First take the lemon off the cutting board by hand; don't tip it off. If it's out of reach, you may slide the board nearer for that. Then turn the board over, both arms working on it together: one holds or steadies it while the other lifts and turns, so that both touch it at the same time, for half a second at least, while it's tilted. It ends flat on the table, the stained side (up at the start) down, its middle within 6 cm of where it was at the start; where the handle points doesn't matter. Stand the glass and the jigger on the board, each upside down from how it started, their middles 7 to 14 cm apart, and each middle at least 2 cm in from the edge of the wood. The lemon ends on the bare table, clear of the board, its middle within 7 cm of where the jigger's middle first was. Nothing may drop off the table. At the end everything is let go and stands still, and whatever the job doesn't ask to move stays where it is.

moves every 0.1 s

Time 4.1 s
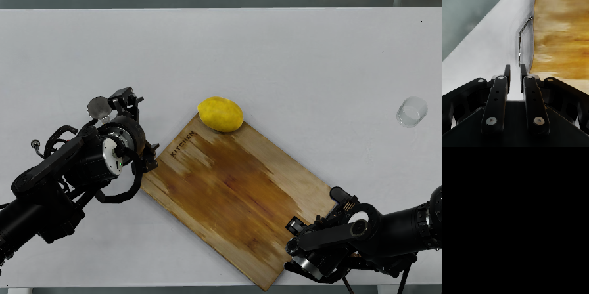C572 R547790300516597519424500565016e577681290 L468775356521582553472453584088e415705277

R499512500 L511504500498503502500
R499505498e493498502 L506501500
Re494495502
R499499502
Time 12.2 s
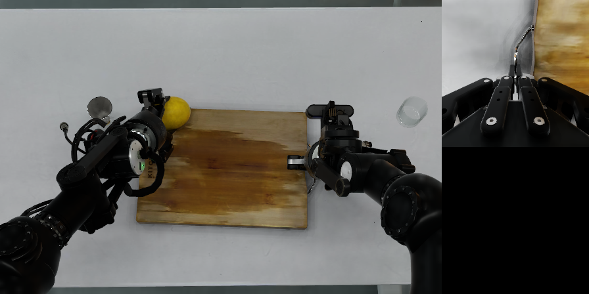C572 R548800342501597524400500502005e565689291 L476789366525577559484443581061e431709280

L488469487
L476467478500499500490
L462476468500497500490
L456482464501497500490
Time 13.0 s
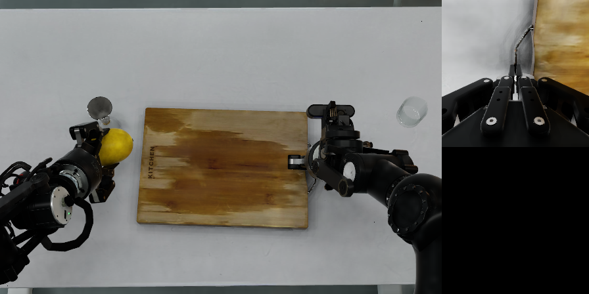C572 R548799342501597525400500502005e567689291 L450775344522577560480443580061e397701263

R495493488500505500496 L442504497500496501490
R492493484500507500496 L444512508500496501490
R489493481500508501496 L448520519500497500490
R489492479500509501496 L451524525500497500490
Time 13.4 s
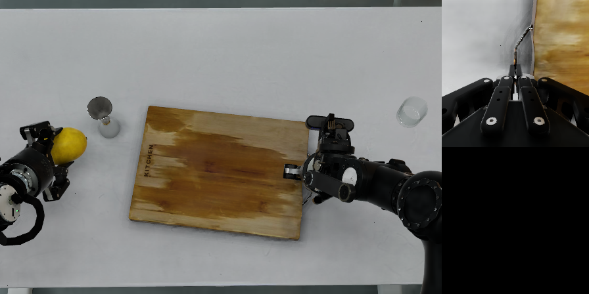C572 R546797335504597524401501512004e569685291 L428779346520577561477443579061e392697258

R488492479500509501496 L459527526
R488492479500509500496 L467528525501498500490
R488493480500508500496 L482529517
R489493482500508501496 L497528510
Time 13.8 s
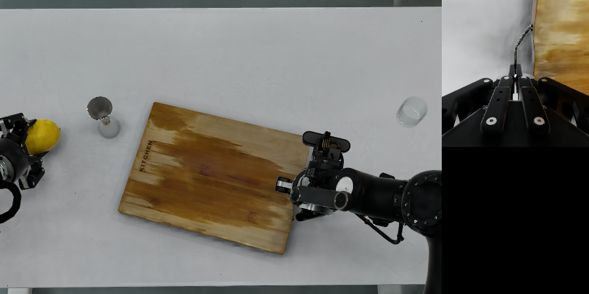C572 R542794325508597523404501527005e570681292 L412792355516577562475443578061e401704264

R491495487501506501496e491489502 L506519505
R494496492501503501496e488489503 L506510504
R495496499 L505503503501500499527
R495498501 L504501503501500499527
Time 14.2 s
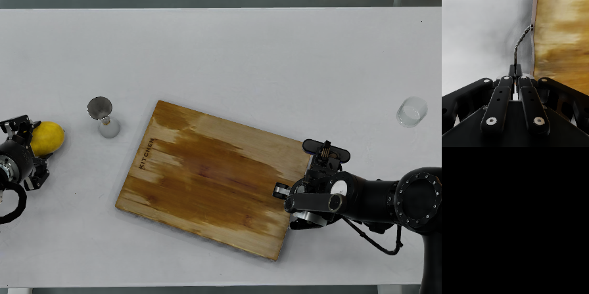C572 R541793322509597523405501532004e567678292 L413796355517577562474443578072e405707266

R495499501 L503500501500501499524
R496499500e495498501 L503499501500501499507
R496499500e496498501 L503498502
R496499501 L503498502
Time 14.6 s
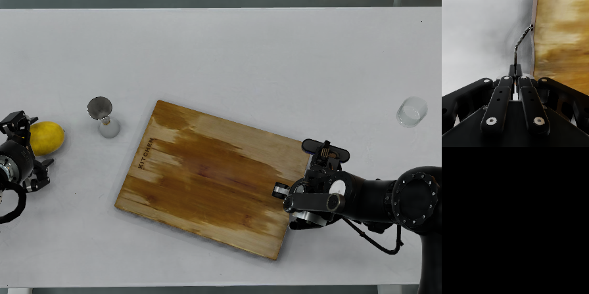C572 R541793322508597524405500532004e566678293 L413797355517577561475443578087e405707267

R497499500 L503499502
L502499501
hold
hold
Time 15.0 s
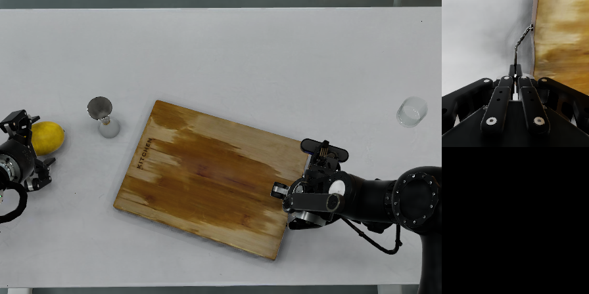C572 R541793322508597524405500532004e566678293 L414796356518577562475443578087e405707266

hold
hold
L498494495
L496487490
L492474480
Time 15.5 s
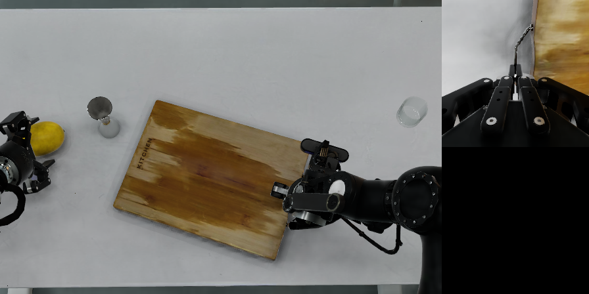C572 R541793322508597524405500532004e566677293 L414793353519577562474443578087e401704263

L490464473
R498497500e491493501 L500460471503503501496
R498494500499500499496e489490501 L510462472505507501500
R496485503500500498496 L528472471508513499492
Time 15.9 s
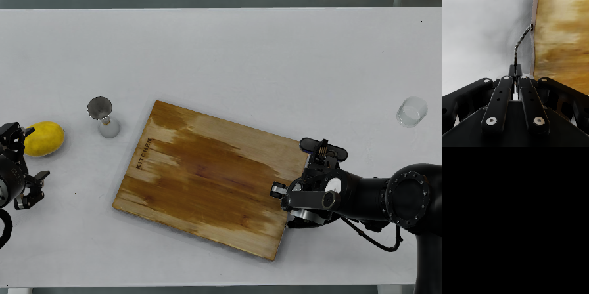C572 R540791322509597522405501532004e564675293 L418777343524573565480439576083e389694252

R495480504500501498496 L537481473511516498494
R492474505500501498496 L546494470511516497492
R491470507500501497496 L548501470512515497494
R491468508500501497496e484472497 L551507469512513496492
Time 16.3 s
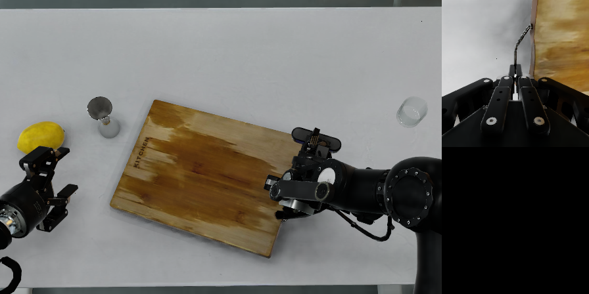C572 R538783322512597521406505533004e562669293 L434773334539561569493427568075e386693247

R491468508501501497496e481471496 L553510469511512494494
R493471508502500497496 L554511469511509493492
R494475507501501498496 L553512470511506494495
R496482505 L554513469511503494492
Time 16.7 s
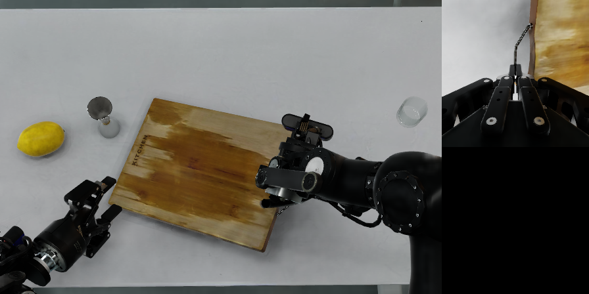C572 R534772323516597520406508534004e556660291 L454776322552545573496416554066e390703243

R498487506e486486495 L554512470512501494494
R500493505e484489495 L552512471510500494500
R501495505 L550512472508500495500e534539476
R501498503 L538509480504499496500e528529475
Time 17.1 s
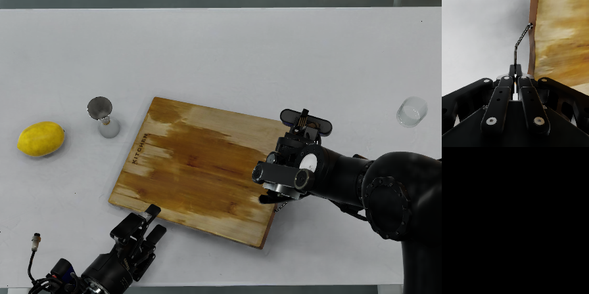C572 R533769324515597520406508534004e552656290 L476780311556528578490409540061e401719237

R502499503 L525507485501498497500
R502499503 L512503493
R502499502e494499499 L505501497
R501499502e494499499
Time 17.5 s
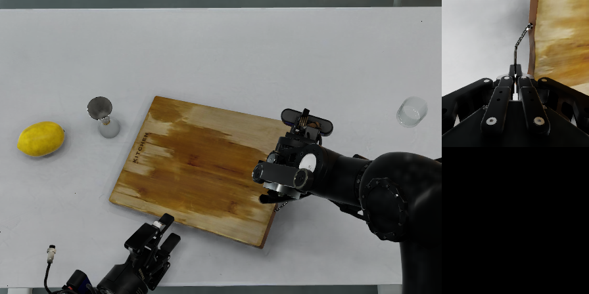C572 R534769324516597520407508535004e552655289 L480782308555526579488409539061e406723234

hold
hold
hold
hold
hold
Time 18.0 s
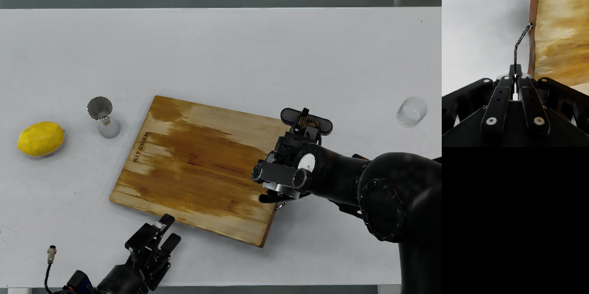C572 R534769325516597520407508535004e551655289 L481782308555526579488409539061e406723234

hold
hold
L504503507
L508505514
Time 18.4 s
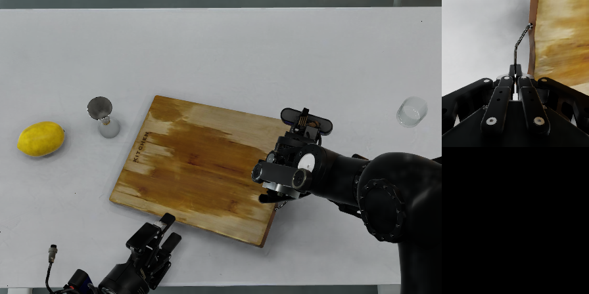C572 R534769325516597520407508535004e551655289 L481783309555527579489408539061e407724235

L515506524500501500500
L520508529
L518505526e523513507
Re494499499 L515503519e520511501
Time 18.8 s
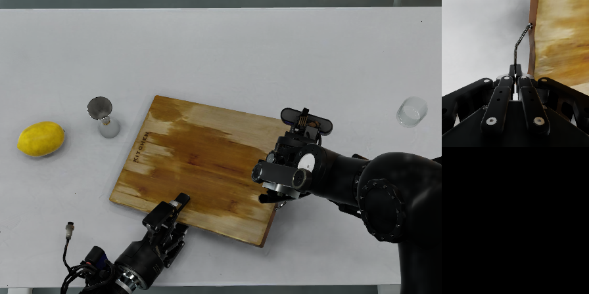C572 R534769325516597520407508535004e551655289 L487785319556526579489408538061e414727239

R500501500498501501496e497499499 L506500509499500499487
R500500500496502502496 L502495503500501500487
R501501499493504505496 L496487503501500500479
R501502499491505508496 L493485504500500500486
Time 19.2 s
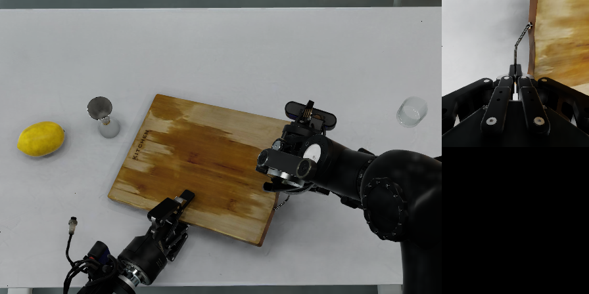C572 R534769325512598513407506537004e553656290 L488783320556527578489409539042e414728239

R501502499491505508496 L492482505500500500479
R501502498491505508496 L492481505501500500485e490495494
R500502498491505508496 L493480505501499499475e491495493
R501503498490505508496e504508502 L494481505501499499482
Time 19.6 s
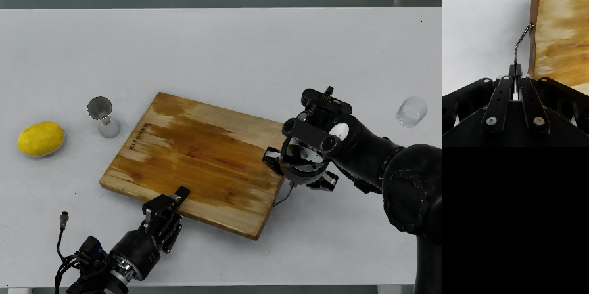C572 R534769325503600502409501542004e558658291 L486778322556527578489409539024e410726237

R501503499493504507496e499506501 L496486504499500501477
R501502501496502505496 L497491504498501502480
R503502503496502504496 L500489507496501504480
R506502506496502505496 L503487510494501507480
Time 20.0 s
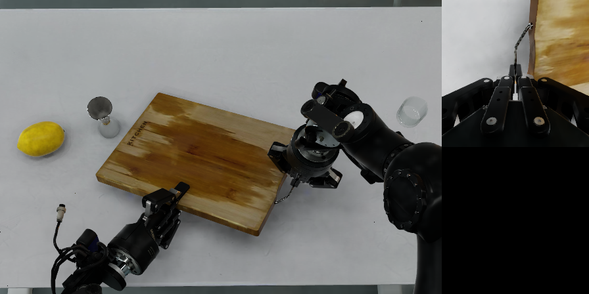C572 R535770325494600493411497546004e559661292 L486773323555533576493410544020e407723239

R507503506496502505496 L504486512493501508490
R507503506496502506496e501512502 L504486512492502508490
R506503506495502506496e499513502 L504486512492502508490
R506503506496502505496 L504486512492501508490
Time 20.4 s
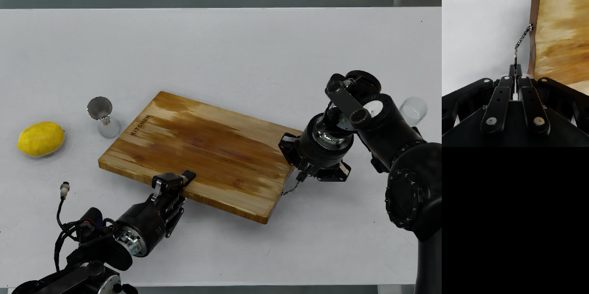C572 R537771328486598488413493549004e561666292 L489768327552548570504416555020e406720246

R505503505497501504496 L503488509494501506490
R504503504498501504496 L502491507496501505490
R503502502 L500494505
R503500501 L500496503
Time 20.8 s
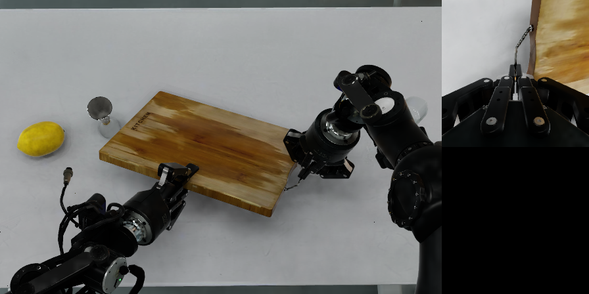C572 R538772329481597485414491550004e563670293 L489766329550555566510420559020e406718252

R502500501 L499497502
R502500501 L499497502
R502500501 L499497502
R502500501 L499497502
L499498502
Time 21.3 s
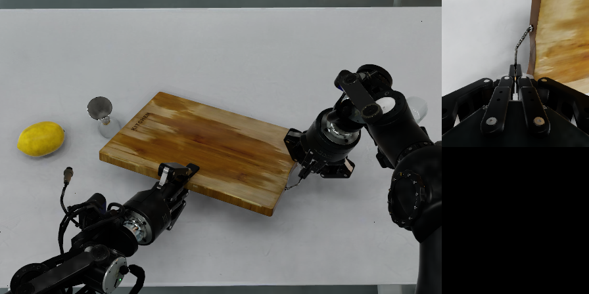C572 R538772329481597486414490550004e563670293 L490766329550555566510420559020e406718252

L499498502
L499498502
L499498502
L499498502
L499498502
L499498502
R501500499499500499514 L499498502
R501500499499500499512 L499498502
R500500499500500500510 L499498502
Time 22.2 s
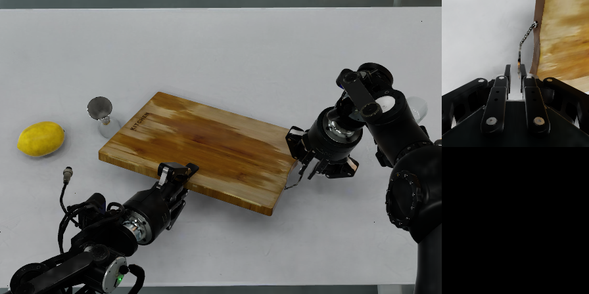C572 R539772329482597486414492551015e562670293 L489766329550556566510420559020e406718252

R497500499 L500498502
R497500499 L500498501
R497500499 L501498501
R498500499 L501498501
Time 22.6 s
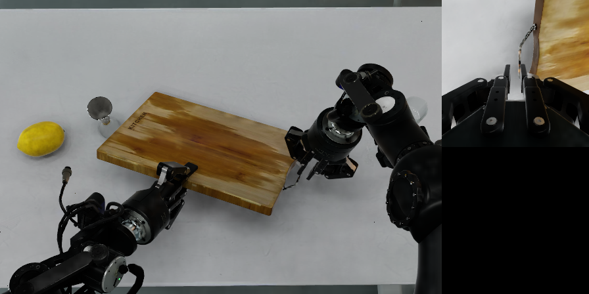C572 R539772329482597486414491551016e562670293 L489766329550556567510420559020e406718252

R500494500 L501498501
R502488502 L501499500
R509481506501499501507 L502498501499501501490
R515478509503499501507 L503497503498501502490
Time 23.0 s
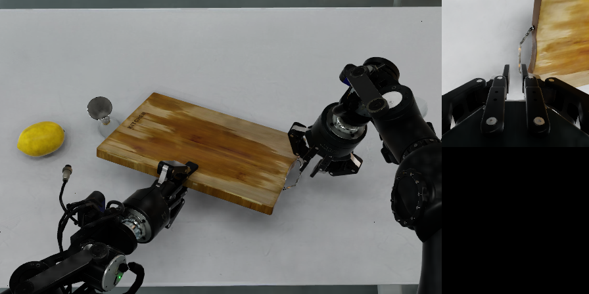C572 R541767330481597486414490550020e564667292 L489766330549557566511421560020e406717254

R524484514506499503511 L505496505495503505490
R528491516507498505507 L507494507493504507490
R534498515508499505511 L508492508492505509490
R534501516509499505508 L508492509492505509490
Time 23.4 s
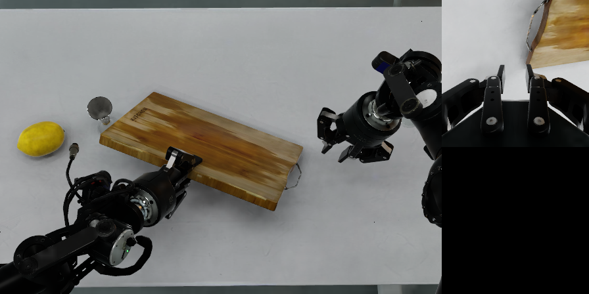C572 R552764337475597496413480545032e572664291 L491764332546568557523429567020e409713264

R535502514510499505511 L509492510491505509490
R535501515512500505507 L509491510491505510490
R534501515513500504511 L510487508493505510490e515457543
R533501515514500503508 L510483505494506511490
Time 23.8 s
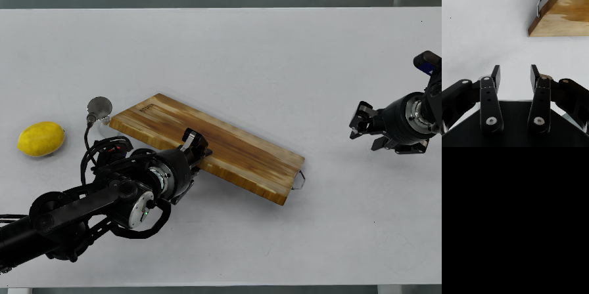C572 R564764342471595510413469539043e582664288 L495761334541579546534440572020e414703277

R532505514515500501511 L510471504498508513490
R532508513516500500507 L513462502501510514490
R528512510517500498509 L517455500503512514490
R527516508517501496506 L517453501504513513490
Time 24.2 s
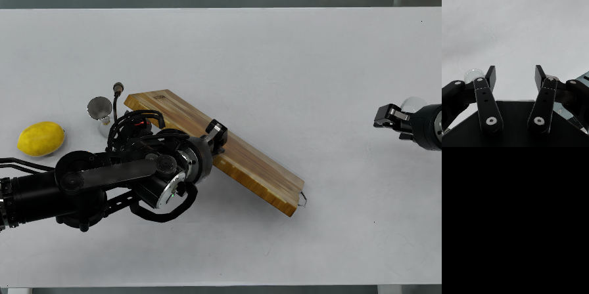C572 R578767350472589536412461528056e591666284 L500748332530588536557453567020e425674290

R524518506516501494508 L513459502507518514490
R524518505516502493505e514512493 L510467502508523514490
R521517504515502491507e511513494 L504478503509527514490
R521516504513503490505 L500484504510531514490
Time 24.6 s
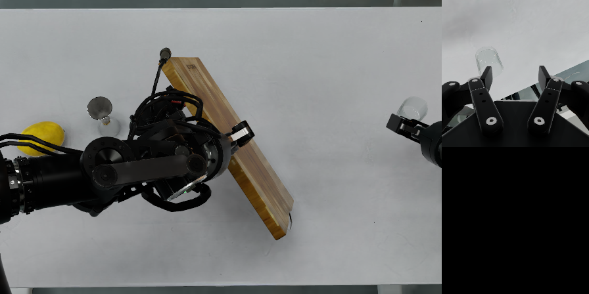C572 R588774353484581557408467521064e595670282 L504738330526590535585462536020e435652290

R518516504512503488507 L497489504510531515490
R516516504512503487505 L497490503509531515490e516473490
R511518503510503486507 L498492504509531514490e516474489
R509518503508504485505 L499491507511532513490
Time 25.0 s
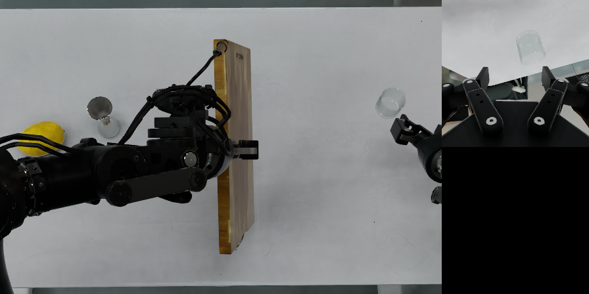C572 R595779357503571570404482522072e592677284 L504735329524591533597479486020e440643286

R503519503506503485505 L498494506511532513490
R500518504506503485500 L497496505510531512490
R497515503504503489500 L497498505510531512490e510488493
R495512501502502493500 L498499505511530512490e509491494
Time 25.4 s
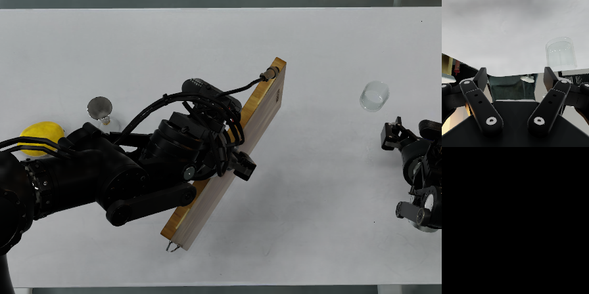C572 R596785358520563575404498527076e585685287 L504735329525591533580500440020e443639284

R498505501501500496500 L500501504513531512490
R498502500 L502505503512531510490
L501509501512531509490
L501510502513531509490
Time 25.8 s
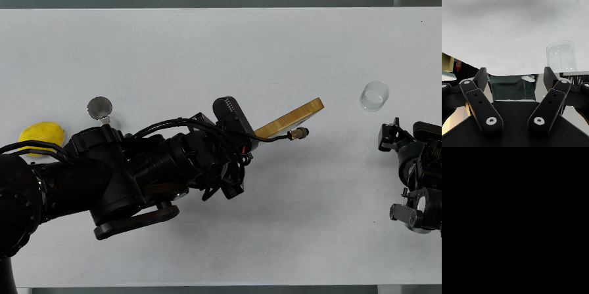C572 R596786358521563575404500527076e583687287 L505738328529589536542522412020e444639284

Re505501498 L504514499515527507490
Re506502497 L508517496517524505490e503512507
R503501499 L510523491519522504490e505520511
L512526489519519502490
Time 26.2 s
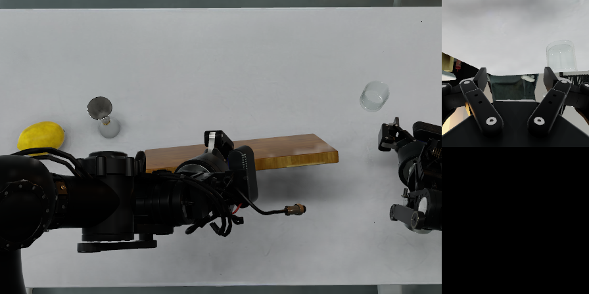C572 R596786358521562575404500526076e584687287 L508744326535583544509544410020e446642286

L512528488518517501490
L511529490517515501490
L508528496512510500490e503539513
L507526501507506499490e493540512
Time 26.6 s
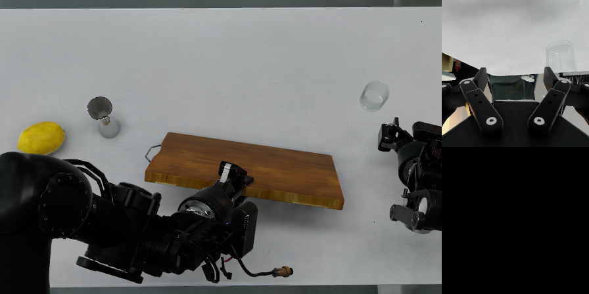C572 R596786358521563575404500526076e585687286 L513757320545573551487562422020e451656291

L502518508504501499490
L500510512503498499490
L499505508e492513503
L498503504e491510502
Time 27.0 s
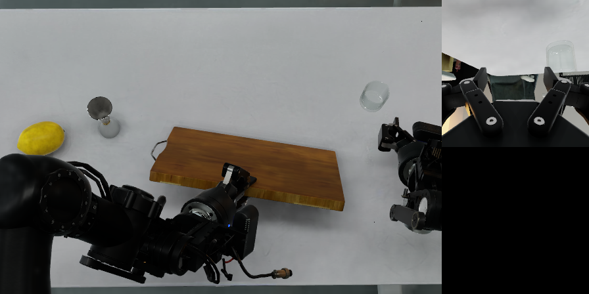C572 R596786358521563575404501526076e585687286 L514761321546572552487564424020e450663293

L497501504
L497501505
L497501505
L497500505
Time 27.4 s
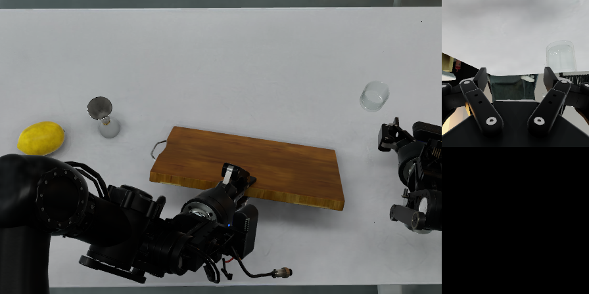C572 R596786358521563575404501526076e585687286 L514761322546571552488564424020e449664293

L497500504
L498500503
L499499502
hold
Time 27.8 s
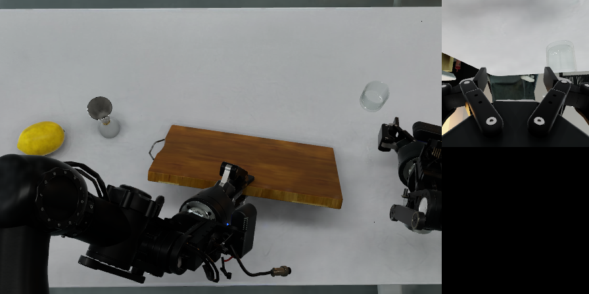C572 R596786358521563575404501526076e585687286 L513762322546571553489564424020e448664293

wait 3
R492498503501499500500 L500503497500500500514
R485496506501497500500 L499507493500500500513
R470492510501494501500 L498519483500501500518e491527503
R463490513501492500500 L498528474499501500509e488539502
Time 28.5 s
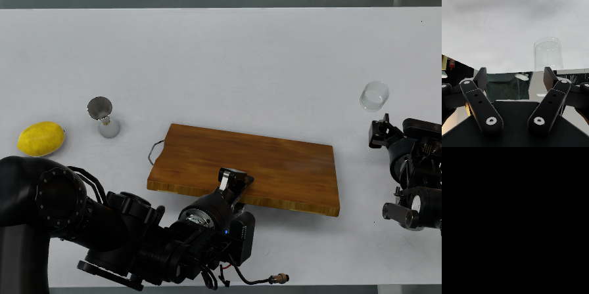C572 R589784361517562577402500521076e582687287 L512765319546570555489566425036e447670294

R464493516501492500500 L496536472497500500513
R469497518501493500500 L496538474498500500509
R482507524501496500500 L499540476499501500514e481556490
R493517527 L497542479498499500510
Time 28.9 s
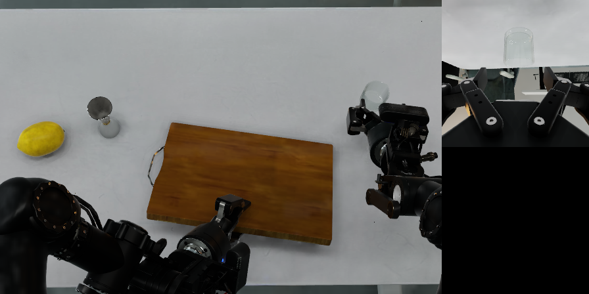C572 R579783368511561579401500514076e577689289 L512777312547570554488566426050e442687292

R500522524 L496542484498499501514
R500521521 L500540486499500500509e498539484
R499515513 L503532488498501499507e494533485
R499509506 L500527488496500500500
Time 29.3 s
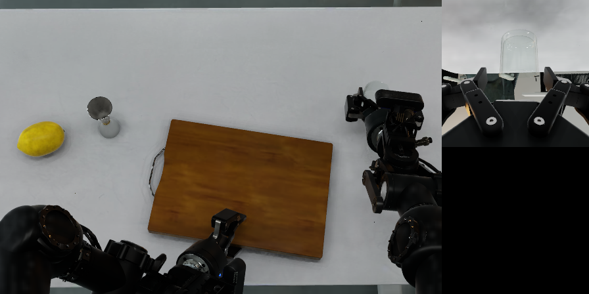C572 R580790378512561579401501514076e571706283 L510794307546571553489564424065e440702287

R498506502500499501460 L500515487494500501500
R498503501500499501460 L502507482492500501500
R498503499500500500460 L501504481491501501500e488506495
R497502499500500500460 L499503486493501501500e485507494
